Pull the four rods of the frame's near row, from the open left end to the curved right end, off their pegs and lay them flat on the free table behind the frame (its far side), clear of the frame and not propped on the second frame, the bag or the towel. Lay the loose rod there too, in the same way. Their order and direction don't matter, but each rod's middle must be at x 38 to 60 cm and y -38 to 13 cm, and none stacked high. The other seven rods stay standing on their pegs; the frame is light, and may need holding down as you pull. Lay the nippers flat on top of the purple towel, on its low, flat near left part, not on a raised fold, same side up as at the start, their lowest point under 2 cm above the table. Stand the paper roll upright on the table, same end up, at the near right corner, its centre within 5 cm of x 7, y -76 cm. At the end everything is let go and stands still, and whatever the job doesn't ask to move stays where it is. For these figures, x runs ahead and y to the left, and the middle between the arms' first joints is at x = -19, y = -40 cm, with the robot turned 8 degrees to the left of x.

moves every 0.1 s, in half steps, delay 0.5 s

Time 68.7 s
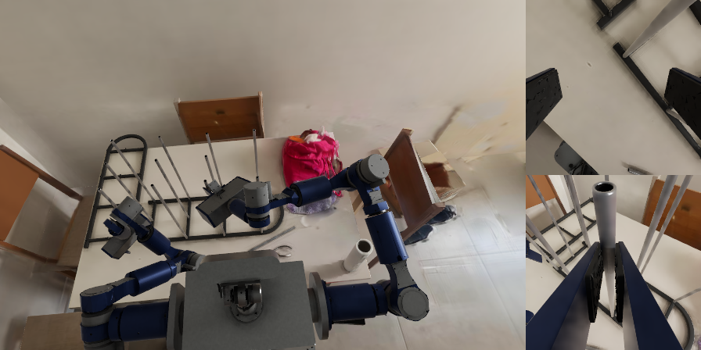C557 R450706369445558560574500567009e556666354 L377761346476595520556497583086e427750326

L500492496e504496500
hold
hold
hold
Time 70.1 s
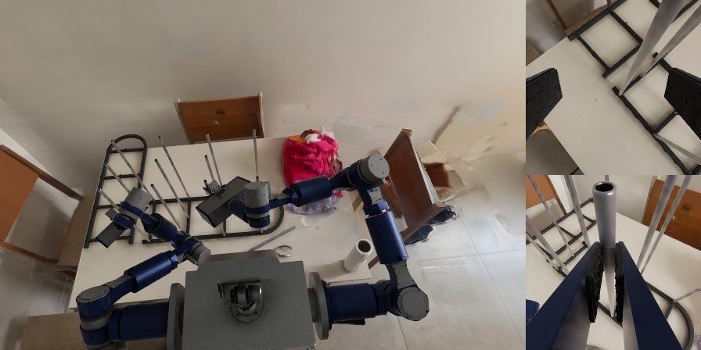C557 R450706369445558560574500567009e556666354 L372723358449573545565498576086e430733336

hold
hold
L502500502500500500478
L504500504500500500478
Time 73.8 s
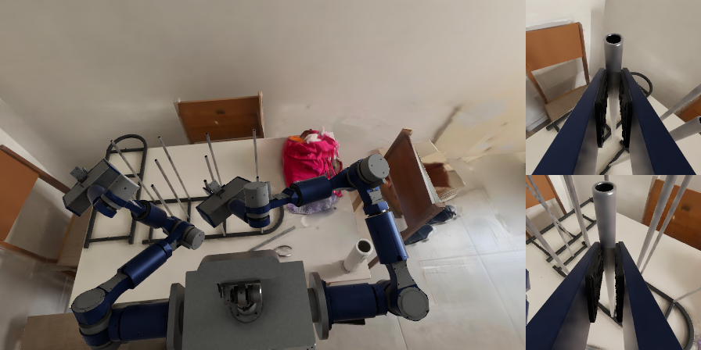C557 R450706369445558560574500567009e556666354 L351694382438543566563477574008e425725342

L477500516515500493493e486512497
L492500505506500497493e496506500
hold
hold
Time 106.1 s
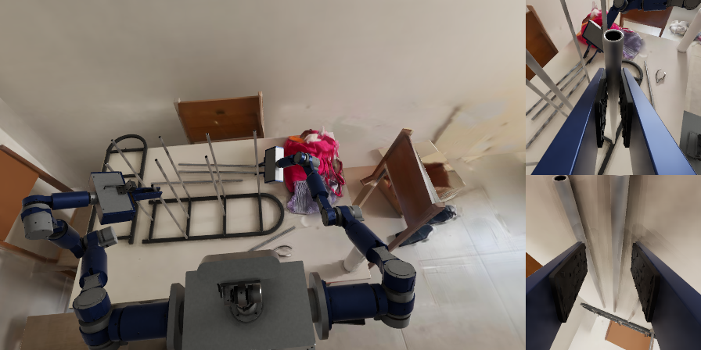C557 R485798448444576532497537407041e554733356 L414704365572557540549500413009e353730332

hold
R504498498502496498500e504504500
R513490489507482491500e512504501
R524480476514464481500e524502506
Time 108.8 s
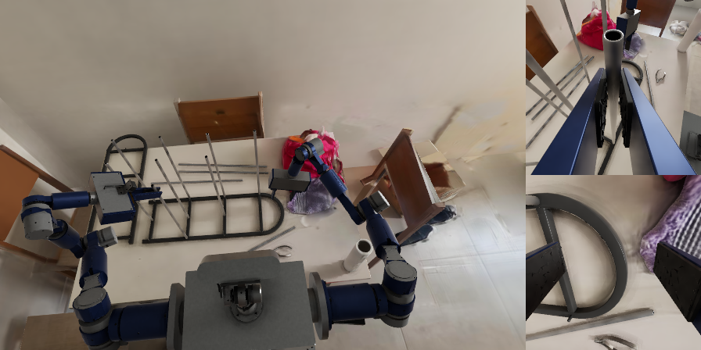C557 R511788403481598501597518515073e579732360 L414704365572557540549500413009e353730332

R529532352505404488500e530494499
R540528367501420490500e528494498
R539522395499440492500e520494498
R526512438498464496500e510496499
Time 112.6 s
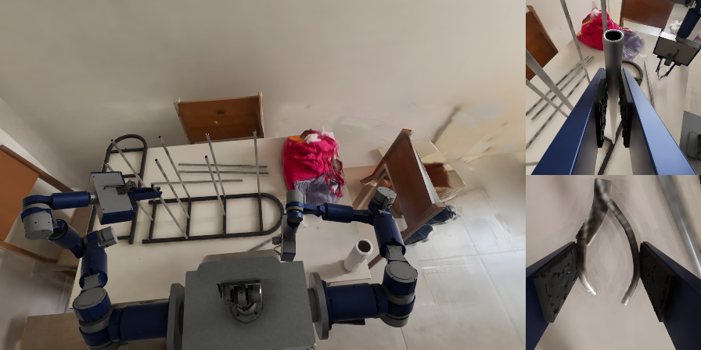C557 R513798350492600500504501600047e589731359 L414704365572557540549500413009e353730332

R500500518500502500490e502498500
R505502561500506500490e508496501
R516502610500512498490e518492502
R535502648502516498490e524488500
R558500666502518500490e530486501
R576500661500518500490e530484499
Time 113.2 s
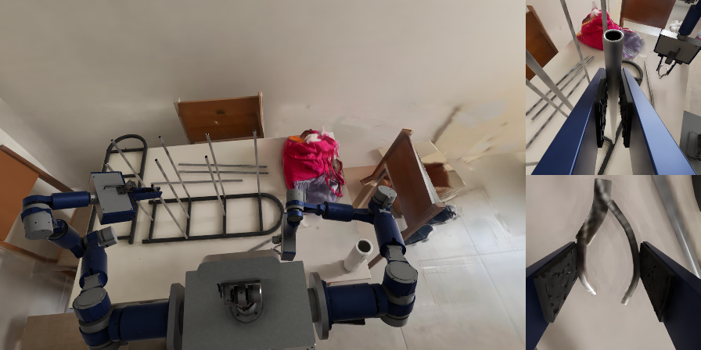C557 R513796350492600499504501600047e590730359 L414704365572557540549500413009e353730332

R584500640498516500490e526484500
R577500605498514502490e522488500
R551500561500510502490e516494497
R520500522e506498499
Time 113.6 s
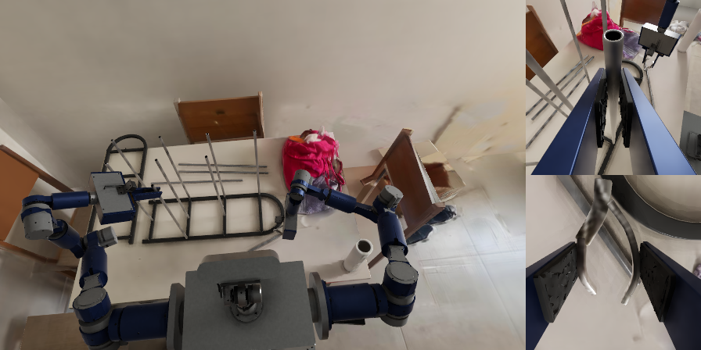C557 R520797379492600501513500599047e593728359 L414704365572557540549500413009e353730332

R504498504
hold
hold
hold
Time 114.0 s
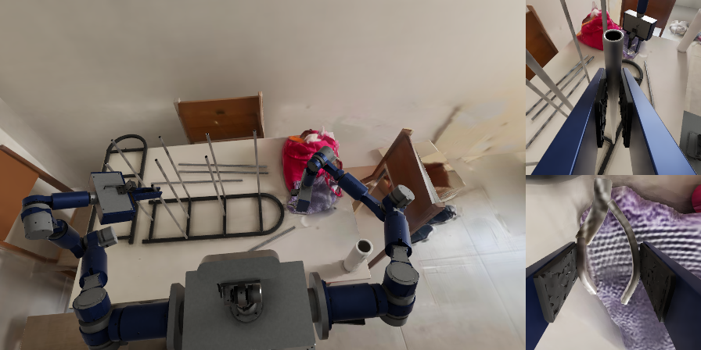C557 R536797402492600501524501597047e598725359 L414704365572557540549500413009e353730332

hold
R500512500
R500522500
R500522500
R500516500
R500512500
R500512500
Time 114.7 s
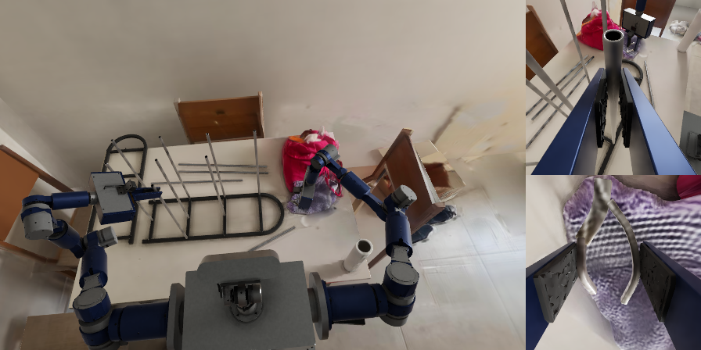C557 R536797403492600501523501597047e599726359 L414704365572557540549500413009e353730332

R500508500500500500515
R500502500500500500515
R500500498500500500506
hold
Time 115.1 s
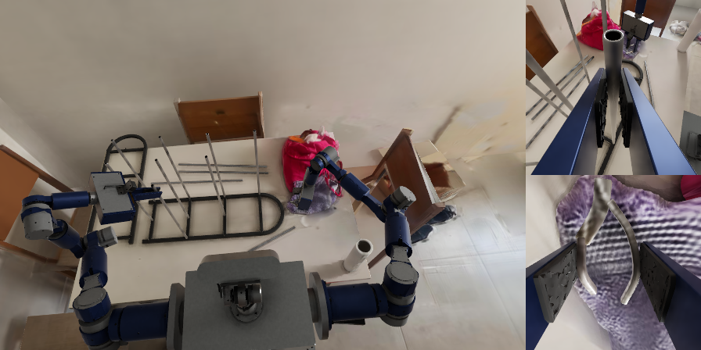C557 R535801403491600502524500597047e598727359 L414704365572557540549500413009e353730332

hold
hold
R500488500
R500476500
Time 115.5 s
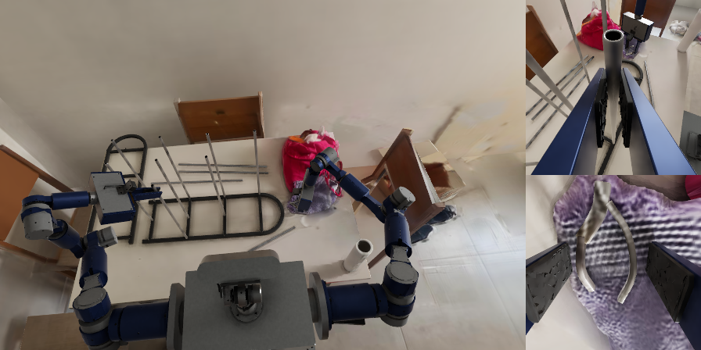C557 R535802403491600502524501597061e598727359 L414704365572557540549500413009e353730332

R500472500
R500470502
R500470500
R498476500
R500488500
hold
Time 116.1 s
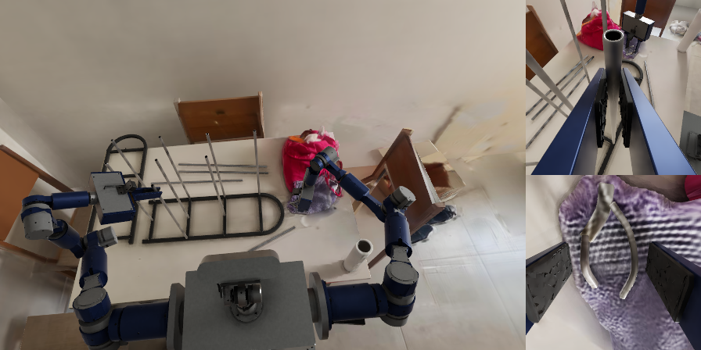C557 R535800403492600501523501597061e598726359 L414704365572557540549500413009e353730332

hold
hold
R480498496502492500500e490496503
R431498488508474501500e467488511
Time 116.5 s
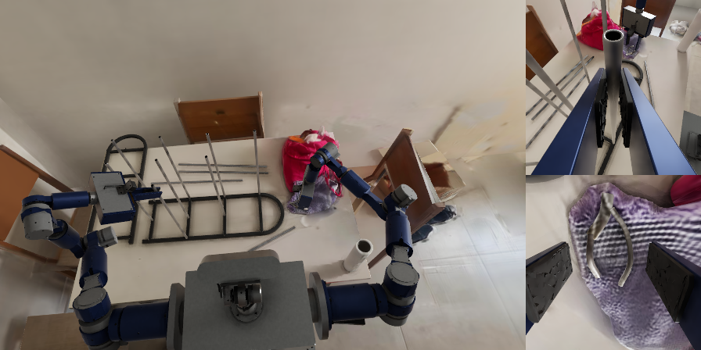C557 R535794403492600501523501597061e598724360 L414704365572557540549500413009e353730332

R372496469516452503500e438478519
R328490447524434506500e416468521
R312490421528424504500e400458517
R318494400528418502500e393448511
R343500390526420500500e393446503
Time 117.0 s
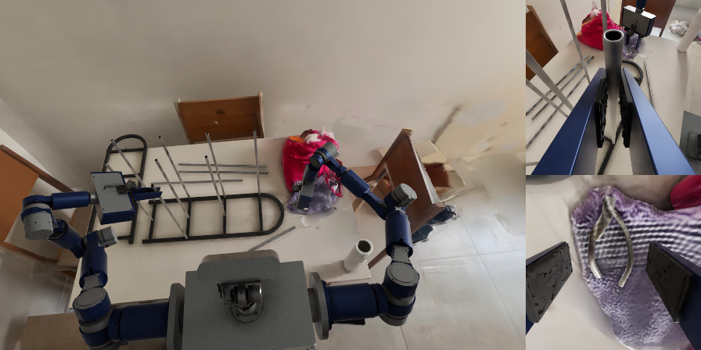C557 R530794402492600503515498599061e594722361 L414704365572557540549500413009e353730332

R381508395524428498500e406450496
R419510415520444496500e426458492
R456506448512466497500e455474492
R484502478504486498500e482490496
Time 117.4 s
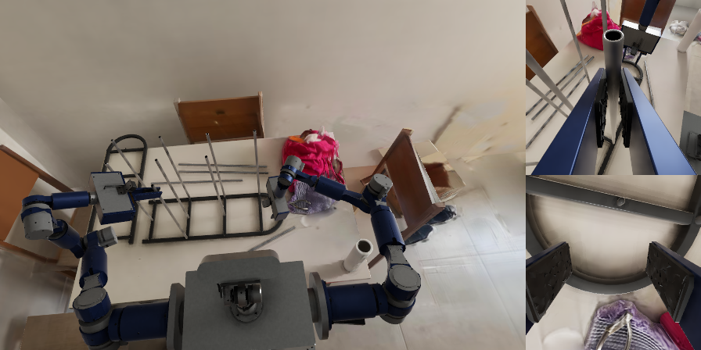C557 R492793387483597515463480591061e577715364 L414704365572557540549500413009e353730332

R498502496
hold
hold
hold
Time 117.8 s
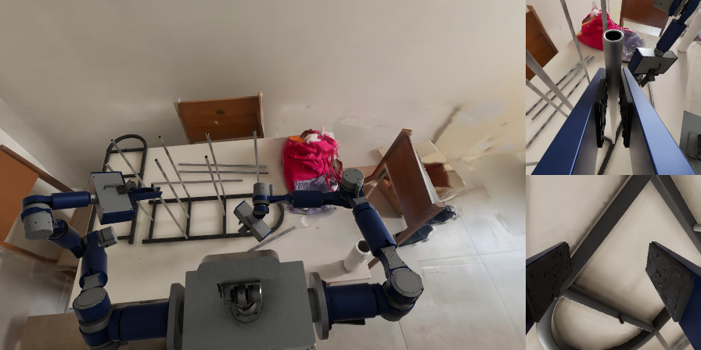C557 R473794369477595520430469564061e562707363 L414704365572557540549500413009e353730332

R500506502500500500460
R500512502500500500460
R500512502500500500462
R500512502500500500475
R500510502
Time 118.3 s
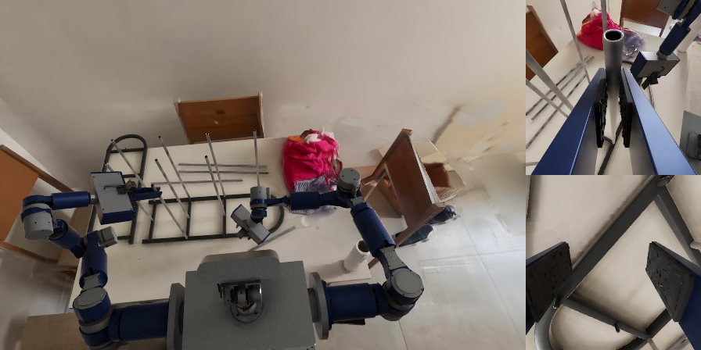C557 R473794368477595520429469563061e560706363 L414704365572557540549500413009e353730332

R500510502
R500508502
R500508502
R500508502
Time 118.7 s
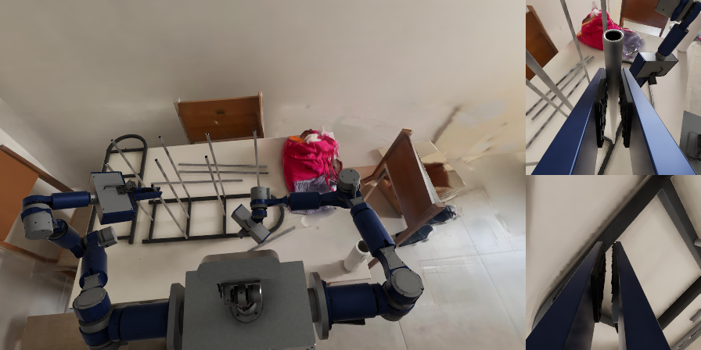C557 R473796369477595520429469564002e560707363 L414704365572557540549500413009e353730332

R500506500
R500506500
R498506502
R500506500
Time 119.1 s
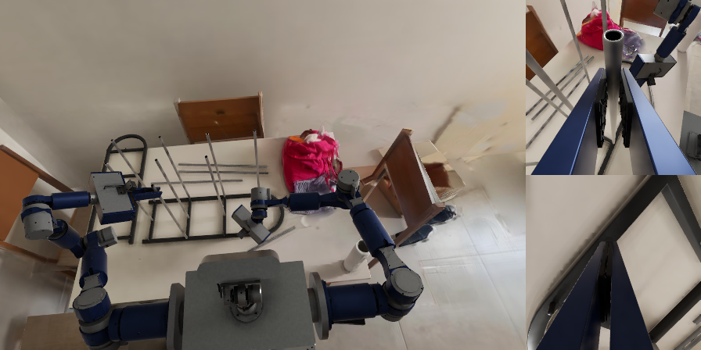C557 R473798370477595520429469564000e560708363 L414704365572557540549500413009e353730332

R500504500
R500504502
R500504500
R500506500
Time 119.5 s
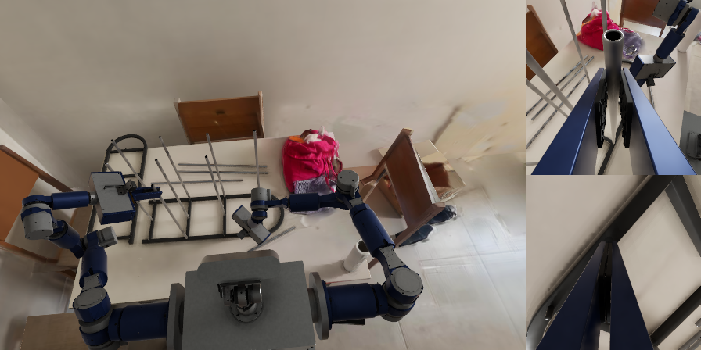C557 R473799370477595520429469564000e560709363 L414704365572557540549500413009e353730332

R500506500
R500504500
R500504500
R500506500
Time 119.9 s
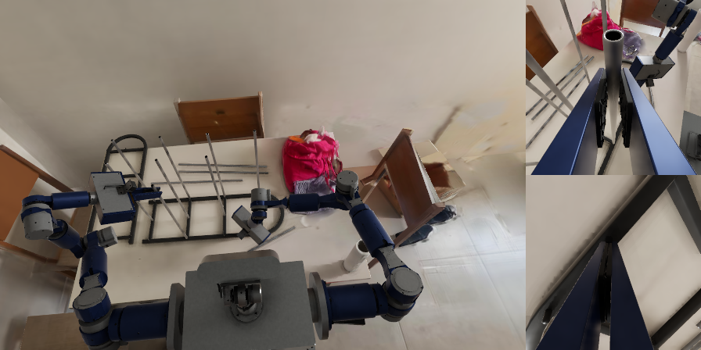C557 R473800370477595520429469564000e560709363 L414704365572557540549500413009e353730332

hold
hold
hold
hold
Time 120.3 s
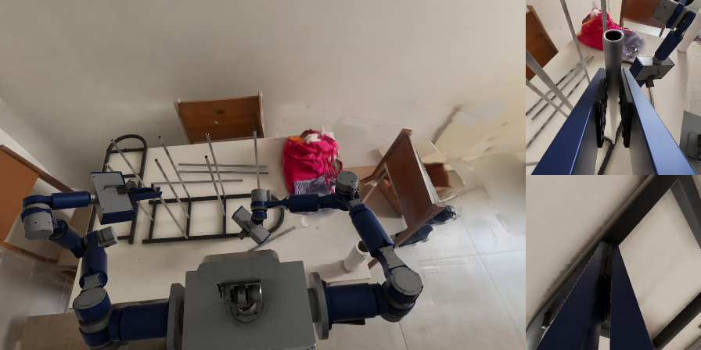C557 R473801370477595521429469563000e560710363 L414704365572557540549500413009e352729332

L500488500
L500476500
L500482500
L500482500
L500476500
L500470500
L500482500
L500496500
Le491500493
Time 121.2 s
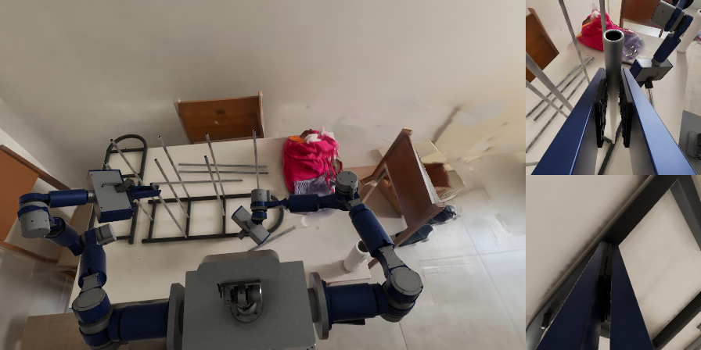C557 R473801370477595521429469563000e560710363 L414701365571557540549501413009e352726333

Le491500493
hold
hold
hold
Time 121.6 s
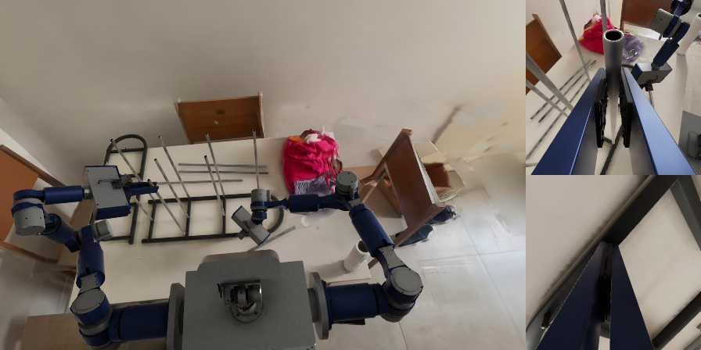C557 R473801370477595521429469563000e560710363 L414697365571557541548502413009e351722334

hold
hold
hold
hold
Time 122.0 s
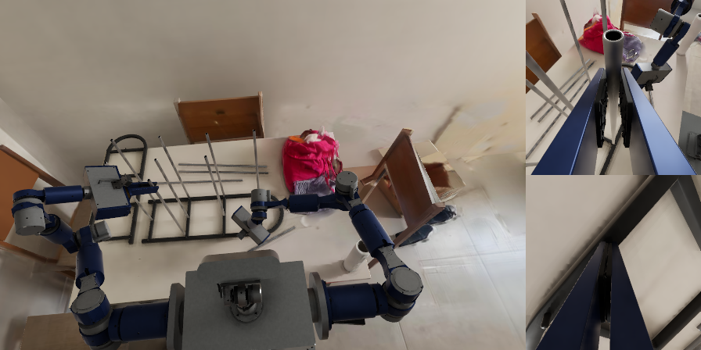C557 R473801370477595521429469563000e560710363 L414697366571557541549501413009e350722333

L498494504496498496492e500500500
L488482517487490485492e496498498
L477466534476478472492e492496495
L462452549465468461492e491494493
L444442561456464450492e489492493
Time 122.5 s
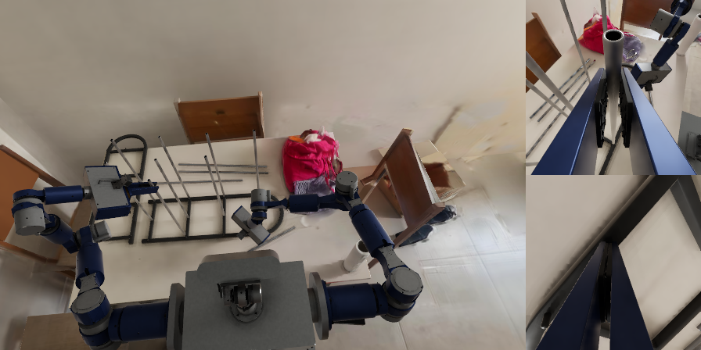C557 R473801370477595521429469563000e560710363 L414697365571557541549501413009e350722333

L430436570451460439492e485492491
L415436575446458433492e485492489
L401440578442460431492e483488488
L391446575442462429492e483488488
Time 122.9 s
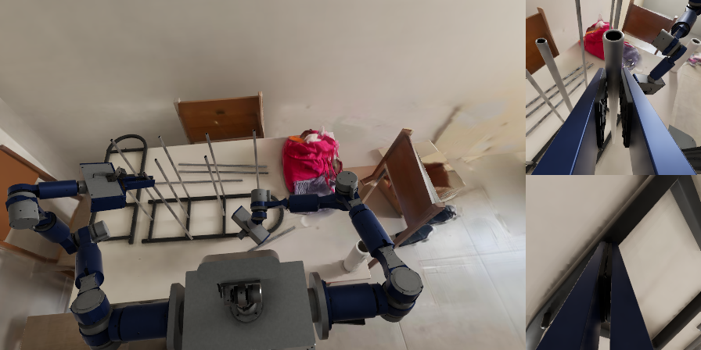C557 R473801370477595521429469563000e560710363 L409691372576550542558476423009e349722332

L388456568446466427492e485492489
L390466559452472432492e487494489
L399478549455478438492e489492491
L414486539465482447492e491492493
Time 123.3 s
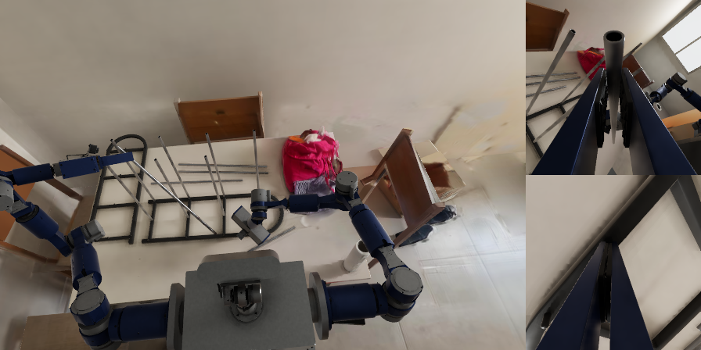C557 R473801370477595521429469563000e560710363 L394679385582532548554429456009e346721330

L435492528475488462492e493496493
L460496517484494477492e494494495
L486498505493498491492e498498498
hold
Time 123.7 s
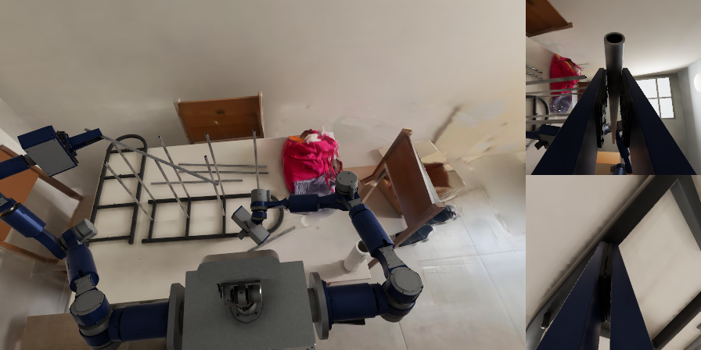C557 R473801370477595521429469563000e560710363 L369670400580508560507400504009e343718328

hold
hold
hold
hold
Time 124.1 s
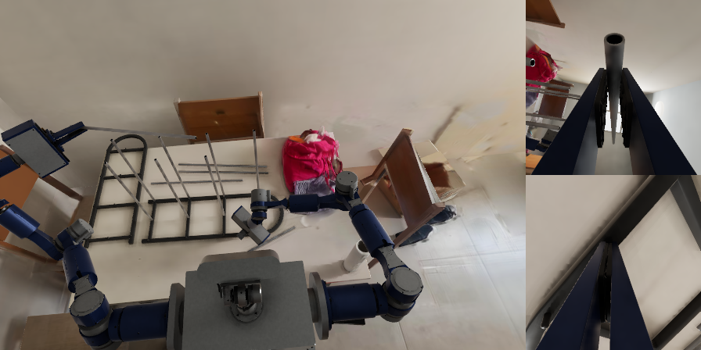C557 R473801370477595521429469563000e560710363 L359669405577501564487402516009e342717327

hold
hold
L499512512496498498492e502504502
L500546544486498495492e507508507
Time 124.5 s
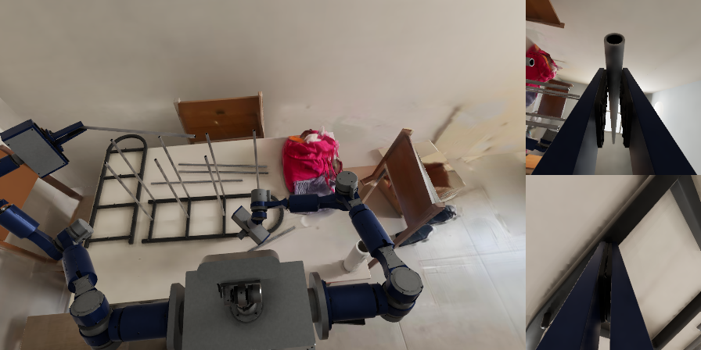C557 R473801370477595521429469563000e560710363 L359669405577501564487402516009e342717327

L503596585472496494492e515512511
L512650612458492494492e523518516
L520702620448490497492e528524519
L529752609442490503492e532526519
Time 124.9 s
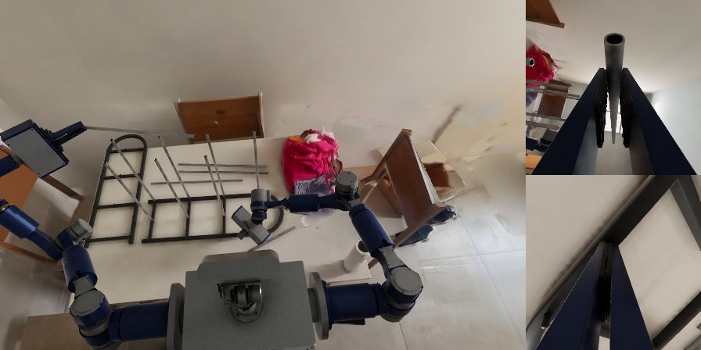C557 R473801370477595521429469563000e560710363 L359669405577501564487402517009e342718327

L535786581439490511492e536530519
L536802543440492519492e538530519
L532794503444496523492e537528517
L525768470448500526492e533524513
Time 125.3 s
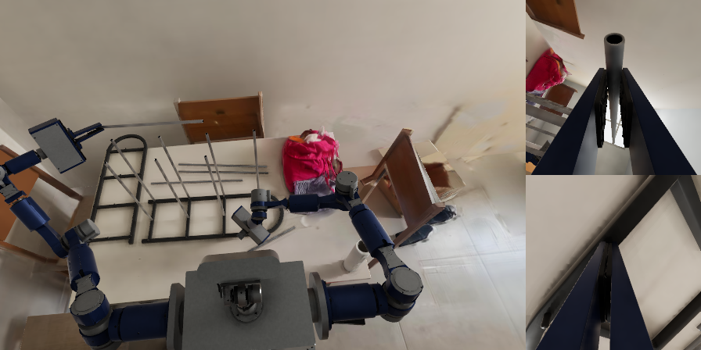C557 R473801370477595521429469563000e560710363 L361699427573517566481412543009e346721330

L516722451458502526492e529522511
L508662451470502521492e526526506
L505596466483502513492e516514503
L501536486493502505492e504502502
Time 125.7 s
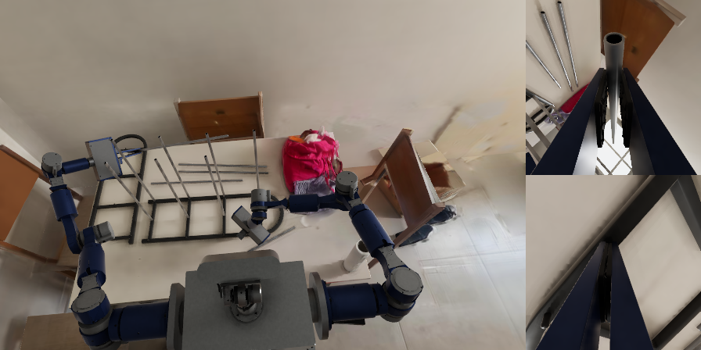C557 R473801370477595521429469563000e560710363 L367754438566548558486433573009e353725334

L500504498
hold
hold
hold
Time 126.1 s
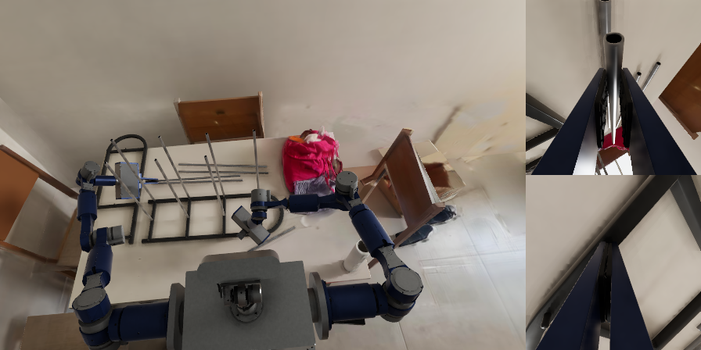C557 R473801370477595521429469563000e560710363 L370798429556573539496456589009e358729336

hold
L502506500
L500510500
L500510500
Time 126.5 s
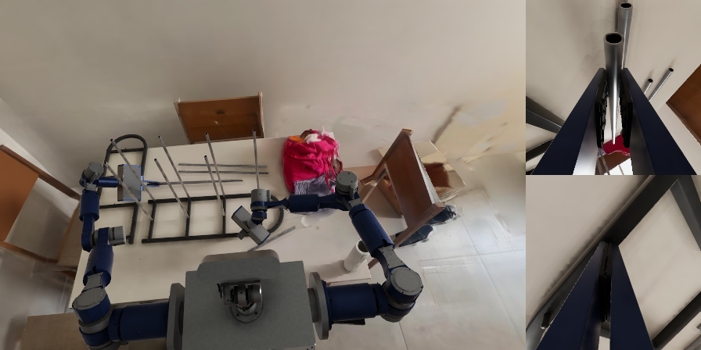C557 R473801370477595521429469563000e560710363 L370798429555574539497455589009e359729336

L500508502
L500510500
L502510502
L502506500500500500514
L500500502500500500513
L500500500500500500506
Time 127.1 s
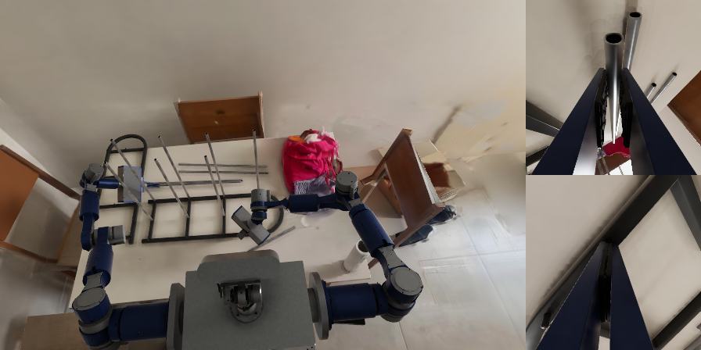C557 R473801370477595521429469563000e560710363 L369800428555574539497456590009e359728337

hold
hold
hold
L500488500500500500518
